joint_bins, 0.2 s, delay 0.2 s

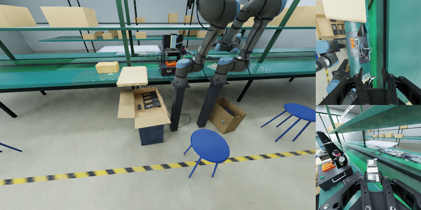R joints -107 -87 -145 10 145 -34, 409 -250 1005, 66 66 -36, 69 -72 -3, 39. L joints -80 -67 -69 -117 84 284, 311 108 1355, 33 -3 -94, 94 -9 34, 61. Camera -926 608 1254, 77 -13 -63, -17 -99 0

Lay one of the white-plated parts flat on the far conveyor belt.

136 99 162 121 100 146 0 128 128 128 128 128 128 180
